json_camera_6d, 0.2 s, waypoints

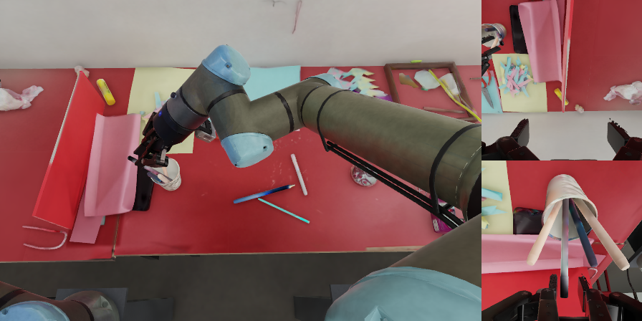R -224 -8 659, -67 49 56, 19 84 -51, 27. L -409 -131 434, -2 -5 100, -100 -1 -2, 87. Camera 754, 1 -41 -91
{"right": {"position": [-0.224, -0.008, 0.659], "rotation": [0.715, 0.234, 0.658, 0.191, 0.841, -0.506], "gripper": 0.027}, "left": {"position": [-0.409, -0.131, 0.434], "rotation": [-0.007, 0.999, 0.048, -1.000, -0.006, -0.021], "gripper": 0.087}}

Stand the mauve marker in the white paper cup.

{"right": {"position": [-0.218, -0.016, 0.648], "rotation": [0.718, 0.237, 0.654, 0.185, 0.841, -0.508], "gripper": 0.026}, "left": {"position": [-0.409, -0.131, 0.434], "rotation": [-0.007, 0.999, 0.048, -1.000, -0.006, -0.021], "gripper": 0.087}}
